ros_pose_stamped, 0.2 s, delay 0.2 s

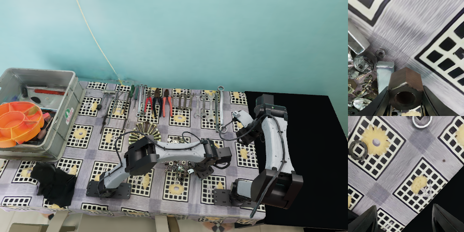R 224 -301 184, 12 11 -99, 63 -78 -1, 57. L 101 -115 50, -1 4 -100, -80 -60 -2, 32. Camera -179 -10 977, 53 2 -85, 6 -100 1
right_pose: {position: {x: 0.2236, y: -0.3014, z: 0.1836}, orientation: {x: -0.941, y: -0.330, z: -0.073, w: 0.031}}
right_gripper: {position: 0.0573}
left_pose: {position: {x: 0.1009, y: -0.1151, z: 0.0499}, orientation: {x: -0.895, y: 0.445, z: 0.013, w: 0.018}}
left_gripper: {position: 0.0322}

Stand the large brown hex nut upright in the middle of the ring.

right_pose: {position: {x: 0.2237, y: -0.3015, z: 0.1837}, orientation: {x: -0.941, y: -0.330, z: -0.073, w: 0.031}}
right_gripper: {position: 0.0580}
left_pose: {position: {x: 0.1540, y: -0.0266, z: 0.0842}, orientation: {x: -0.893, y: 0.450, z: 0.006, w: 0.006}}
left_gripper: {position: 0.0184}
